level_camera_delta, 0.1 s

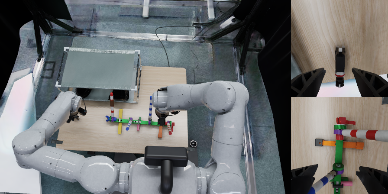R 81 1137 355, 1 100 0, -6 0 -100, 64. L -424 1212 396, -21 97 6, -25 1 -97, 42. Camera 1304, 0 92 38, 100 0 0

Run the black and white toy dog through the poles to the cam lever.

R500500500500500500501 L495501498501501503499
